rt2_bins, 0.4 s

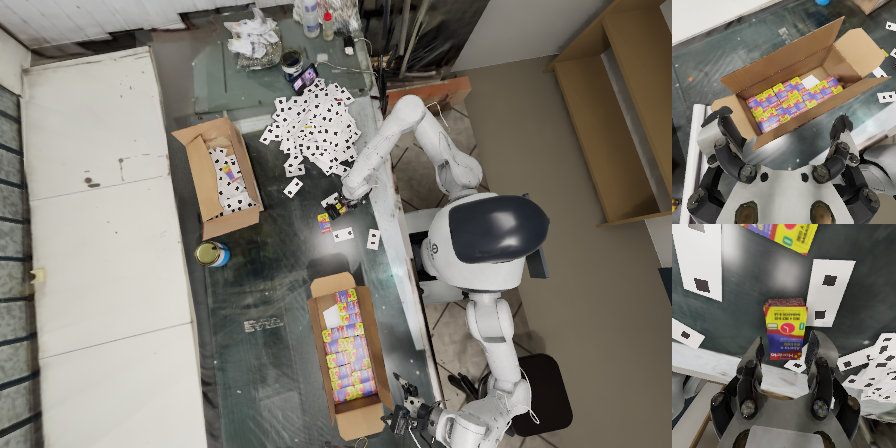R 388 -269 52, 12 7 -99, 49 -87 0, 60. L 356 442 347, 75 -32 -58, -40 -92 0, 120. Camera 475 48 1388, -2 -17 -99, -99 12 0

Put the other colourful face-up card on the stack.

0 132 130 144 128 128 136 124 128 128 128 128 128 128 0
